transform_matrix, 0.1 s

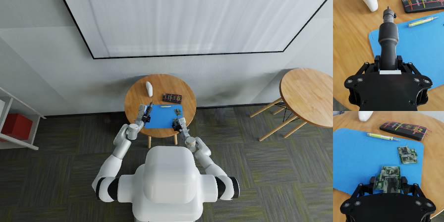R 466 -92 17, 80 29 -53, 34 -94 0, 46. L 501 139 76, 70 -23 -67, -31 -95 0, 30. Camera -22 19 1220, 44 -2 -90, -1 -100 2
right matrix: 0.497 0.342 0.797 0.466 0.182 -0.940 0.289 -0.092 0.848 0.001 -0.530 0.017; gripper: 0.046
left matrix: 0.638 -0.312 0.703 0.501 -0.211 -0.950 -0.230 0.139 0.740 -0.002 -0.673 0.076; gripper: 0.030

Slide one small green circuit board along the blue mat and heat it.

right matrix: 0.492 0.365 0.790 0.468 0.193 -0.931 0.310 -0.087 0.849 0.000 -0.528 0.018; gripper: 0.029
left matrix: 0.645 -0.336 0.687 0.502 -0.232 -0.942 -0.243 0.140 0.728 -0.003 -0.685 0.078; gripper: 0.017
